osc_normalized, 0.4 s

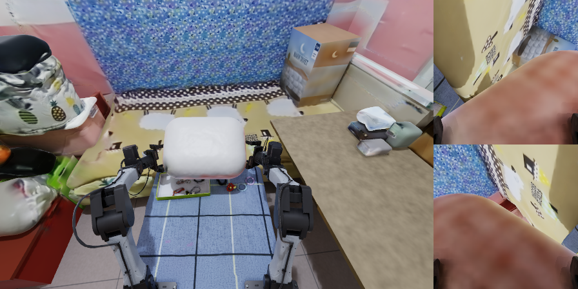R 562 -179 174, 73 62 -28, -47 16 -87, 98. L 555 240 160, 70 -63 -34, 51 10 86, 98. Camera -47 -36 860, 69 0 -72, -1 -100 -2

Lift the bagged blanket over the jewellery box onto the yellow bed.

[0.608, -0.070, -0.076, 0.011, -0.137, -0.035, -1.00, 0.607, 0.058, -0.088, -0.005, -0.140, 0.008, -1.00]
